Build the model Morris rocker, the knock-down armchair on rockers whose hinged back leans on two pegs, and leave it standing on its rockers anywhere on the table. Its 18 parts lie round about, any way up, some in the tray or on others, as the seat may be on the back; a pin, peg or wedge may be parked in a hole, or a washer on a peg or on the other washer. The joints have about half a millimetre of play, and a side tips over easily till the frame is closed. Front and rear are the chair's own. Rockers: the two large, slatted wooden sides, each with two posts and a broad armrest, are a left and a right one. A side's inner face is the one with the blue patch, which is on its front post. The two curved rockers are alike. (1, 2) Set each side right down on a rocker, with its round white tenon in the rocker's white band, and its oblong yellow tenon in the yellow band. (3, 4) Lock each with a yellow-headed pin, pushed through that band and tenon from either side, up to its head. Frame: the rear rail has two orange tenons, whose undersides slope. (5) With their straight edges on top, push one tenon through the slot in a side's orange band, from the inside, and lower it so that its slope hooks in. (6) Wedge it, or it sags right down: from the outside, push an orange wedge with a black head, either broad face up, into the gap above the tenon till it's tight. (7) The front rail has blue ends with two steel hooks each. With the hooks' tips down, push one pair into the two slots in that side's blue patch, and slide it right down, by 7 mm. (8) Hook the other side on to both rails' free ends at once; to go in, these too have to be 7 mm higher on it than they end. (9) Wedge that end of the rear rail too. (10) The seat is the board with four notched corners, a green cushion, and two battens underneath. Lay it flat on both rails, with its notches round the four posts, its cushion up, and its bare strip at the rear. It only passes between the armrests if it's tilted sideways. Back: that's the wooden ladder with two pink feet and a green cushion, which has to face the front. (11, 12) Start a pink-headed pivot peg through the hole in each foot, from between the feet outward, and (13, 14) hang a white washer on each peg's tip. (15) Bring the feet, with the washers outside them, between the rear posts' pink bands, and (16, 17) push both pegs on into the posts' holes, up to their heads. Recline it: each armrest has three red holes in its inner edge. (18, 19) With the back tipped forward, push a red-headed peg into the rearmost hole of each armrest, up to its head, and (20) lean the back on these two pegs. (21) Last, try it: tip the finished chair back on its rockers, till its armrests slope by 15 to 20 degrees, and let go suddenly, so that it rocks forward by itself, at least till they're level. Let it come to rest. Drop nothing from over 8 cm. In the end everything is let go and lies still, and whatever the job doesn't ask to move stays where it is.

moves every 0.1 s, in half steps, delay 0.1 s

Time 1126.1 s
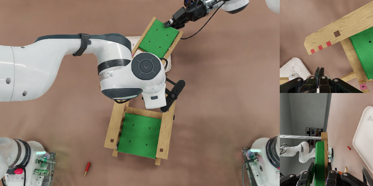C570 R523702398411517457511598517027e626625336 L511706325511597519447522418000e397595283

L492502466494442490500
L492504466494442490500
L492504466494444490500
L490504466494444490500
L488502468496444490500
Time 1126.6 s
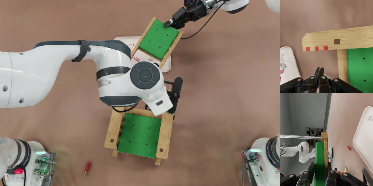C570 R523702398411517457511598517027e626625336 L509708319510598518479520404000e396595281

L486502468496442490500
L486500468496442490500
L486500468496442490500
L486500468496444492500
L486500468496444492500
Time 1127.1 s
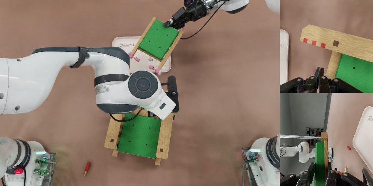C570 R523702398411517457511598517027e626625336 L507709313509598518514517402000e395594279

L486502466496442492500
L484502466496442492500
L484502466496442492500
L482500466496442492500
L482498466496442492500
